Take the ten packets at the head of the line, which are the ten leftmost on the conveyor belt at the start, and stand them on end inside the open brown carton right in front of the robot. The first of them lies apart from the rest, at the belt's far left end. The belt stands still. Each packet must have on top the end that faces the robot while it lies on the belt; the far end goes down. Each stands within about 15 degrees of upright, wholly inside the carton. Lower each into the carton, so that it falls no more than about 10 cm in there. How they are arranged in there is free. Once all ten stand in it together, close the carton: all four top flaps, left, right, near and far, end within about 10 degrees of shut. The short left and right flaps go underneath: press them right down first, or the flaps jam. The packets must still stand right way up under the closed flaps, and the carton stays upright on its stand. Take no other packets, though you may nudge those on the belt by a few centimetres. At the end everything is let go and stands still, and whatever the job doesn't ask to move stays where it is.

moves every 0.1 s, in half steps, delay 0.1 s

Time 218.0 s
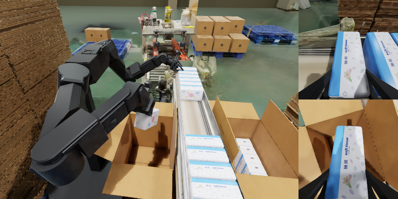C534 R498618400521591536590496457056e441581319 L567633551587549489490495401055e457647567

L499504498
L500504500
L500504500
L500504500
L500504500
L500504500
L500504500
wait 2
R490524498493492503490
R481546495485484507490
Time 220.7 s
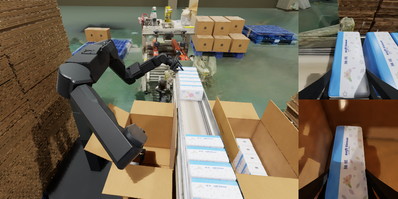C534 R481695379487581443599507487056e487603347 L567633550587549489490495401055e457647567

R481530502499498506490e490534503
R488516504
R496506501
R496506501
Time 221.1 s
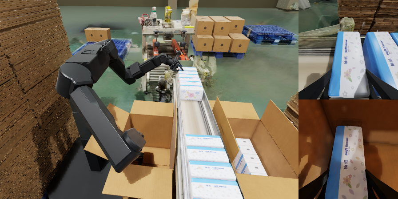C534 R478700379486580442599508487056e486608347 L567633550587549489490495401055e457647567

R496506501
R496506501
R498504501
R496504501
R497502503
R495502504
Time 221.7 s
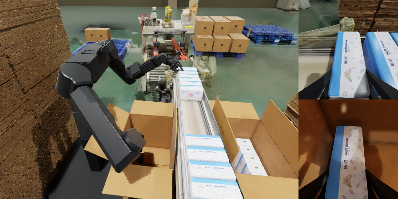C534 R479700378486580442599508487056e486608347 L567633550587549489490495401055e457647567

R497502503
hold
hold
hold
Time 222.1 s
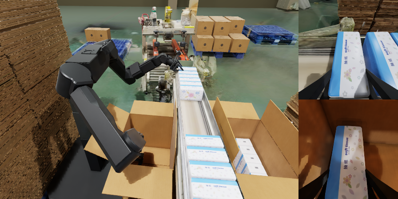C534 R478701379485580442599508487056e486608348 L567633550587549489490495401055e457647567

hold
R500498500500500500514 L500504500498500501517
R500498500498500501511 L500504500498500501518
R503480500500500500510 L500502500500500500516
R504464502 L505480509
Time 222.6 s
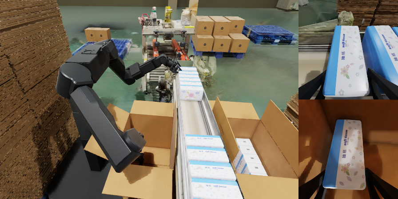C534 R478700378485580441599509487064e486608348 L566636549585551488489494401069e456647566

R500500500 L500500500500500500500
R500500500500500500500 L500500500
R498498494
R497498497
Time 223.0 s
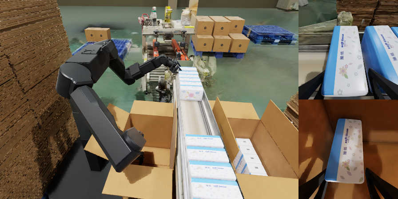C534 R478699379485580442599509487065e486607348 L566636549585551487489494401071e456647566

hold
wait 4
R504472499503500497500 L498470507500500497500
R509446498507500497500 L497440513501498494500
R513428497511500494500 L489404522501498492500
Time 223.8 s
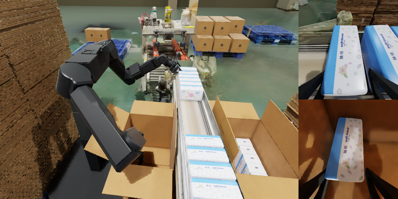C534 R478697379485580442599509488065e485606347 L565636549584552487489494401072e457647567

R518424493509502492500 L487368528501498489500
R528402503533502484500 L508366561507510489460
R543380509556502470500 L531374586510522487460
R556358499555522460505 L535432600513526500460
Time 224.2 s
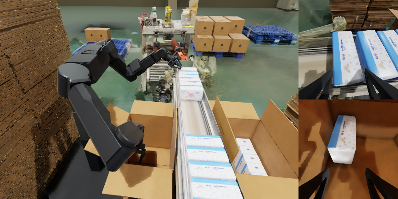C534 R482682380491590457599504489065e479592338 L563625550580556479478494403048e459640572

R552362501548534461505 L529474577510534510462
R553370506544542462505 L528490560513538513478e533394550
R555370502541550462500 L529486559513538513500e547390539
R557372498535552461505 L531490567516538513500
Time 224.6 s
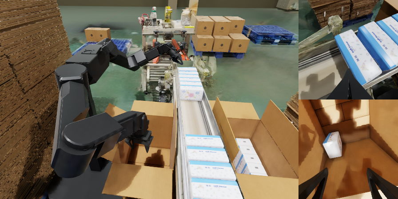C534 R493656381508599491591489461070e455575323 L567626558563566460447499415000e465623582

R554374500534552462505 L538496560512540511500
R555380502535552461505 L545526543501520507500
R558384499534552460500 L550552524494502502500e556472478
R566398490530552461506 L534562498e531496481
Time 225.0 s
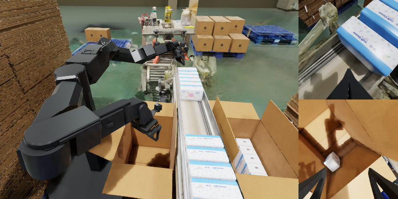C534 R505633381532594508564484425076e441571319 L572634565546575452427501432000e478610581

R577410487527550457505 L529540492497494497500
R589434477523550456500 L525490480496496488500
R598450475520550455500 L514472479495498491500
R607478473516546459500 L508462491497500490500
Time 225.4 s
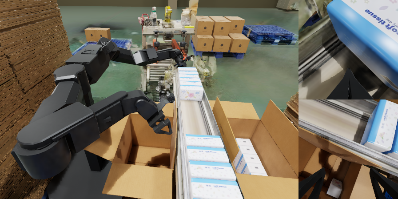C534 R520618376560579507528487405080e438570319 L576647562543577453428498431000e482613577

R610504468513544462500 L510458497498500488500
R588514465507536474500e568546517 L513460503498498488500
R564514474505524483500e548544515 L511460504497498490500
R532526482504514489500 L511460504497498490500
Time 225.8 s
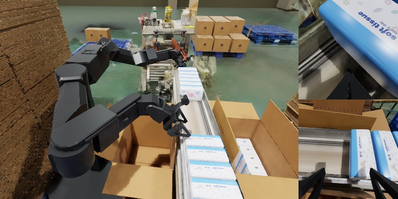C534 R542615371581558491494493400080e454576322 L575648560543577452428498431000e482614577

R509544485502506499500 L512460506497498490500
R496540501 L508468507499500493500
R498524510 L507476505
R499522521 L507478502
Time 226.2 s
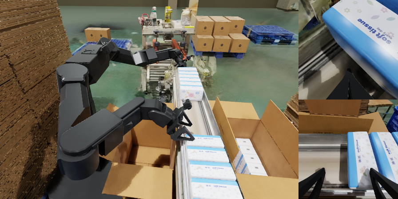C534 R545618370584554488489495401080e457580323 L576646560545576452428499431000e482614577

R497524531 L505484503
R497520531 L501494502
R497518531499496506500 L501496504
R496500527499496506500 L501498504
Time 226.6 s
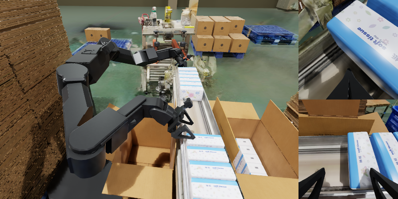C534 R546618372583553485486495401081e461581325 L577644560546574451428499431000e482613577

R496482521499496506500 L501498504
R465478485500500503500
R436476446499506498500
R446482446499508498500
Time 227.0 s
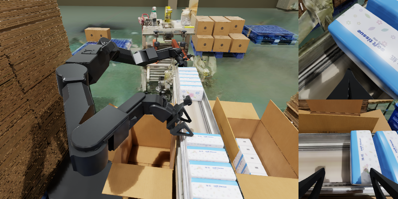C534 R543617373581557486487494401081e461579325 L577643560546574451428500431000e482613577

R476488473
R500492513
R502492512
R501492507
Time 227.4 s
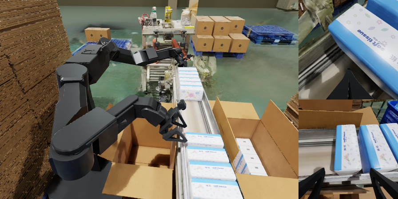C534 R538616366580557482483494402081e453578322 L577643560546574451428500431000e482613577

R499492506
R499492506
R500494503
hold
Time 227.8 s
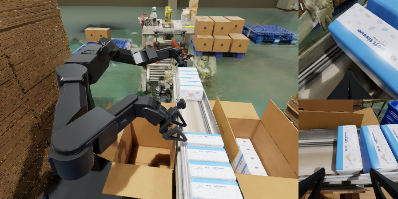C534 R537616367581556483484494402081e453578322 L577643560546574451428500431000e482613577

hold
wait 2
R505504496500494497500
R509506492502490496500
R516524475
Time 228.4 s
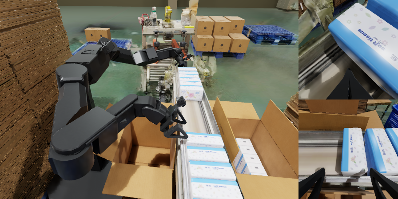C534 R539614370583554489490495401081e453578322 L577643560546574451428500431000e482613577

R522546464499508506500
R530552471499508506500
R536546478500504503500
R533546484499504506491
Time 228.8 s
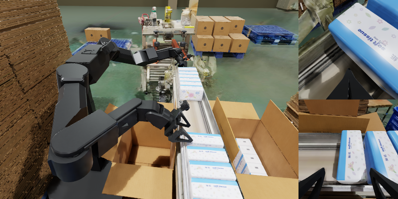C534 R543618368584553490491495401081e452580322 L577643560546574451428500431000e482613577

R531538475499506506491
R521526481500504503495
R506524482500506503500
R500520487498504504492
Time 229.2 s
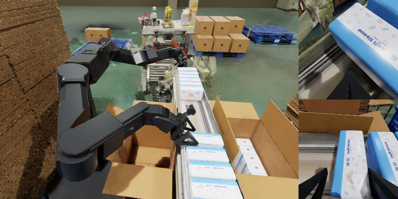C534 R548621366584553489491495401072e455581323 L577643560546574451428500431000e482613577

R502518490499502506492
R502516490500504503460
R501512489498504501460
R501490492500502503460
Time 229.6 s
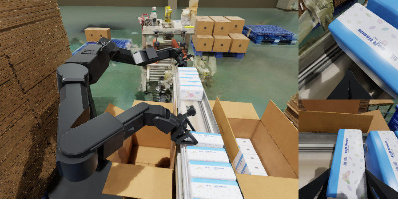C534 R548622366583554489490495401056e455581323 L577643560546574451428500431000e482613577

R501466492500502503460
R507416489500504500460
R512376490
R493362501497488497490
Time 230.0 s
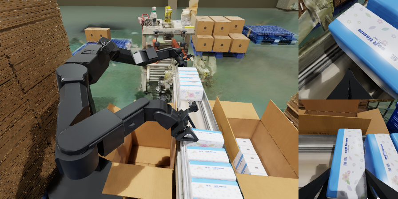C534 R548615366580558489490495401056e454578323 L577643560546574451428500431000e482613577

R470372511496476501490
R426418513493462508490e407480474
R393454533493444513490e386498471
R373480543494438521490
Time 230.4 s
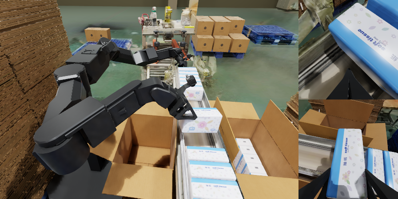C534 R539595372577563508517492402056e444570320 L577643560546574451428500431000e482613577

R377484542492438519490
R389474544491438515490
R392482541490440516490
R414520549487440518490
